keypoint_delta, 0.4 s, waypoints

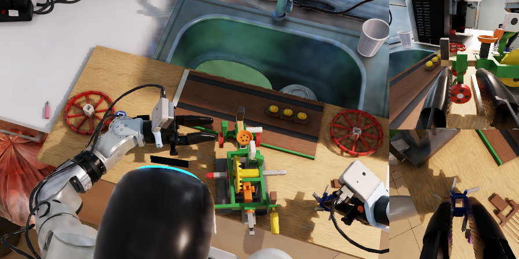R 262 770 264, -49 76 43, 68 3 73, 16. L 27 758 411, 100 -5 4, 4 -4 -100, 28. Camera 860, 0 88 47, 100 0 0

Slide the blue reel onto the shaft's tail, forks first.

R500498502510500512488499490 L500500500500500496500500505
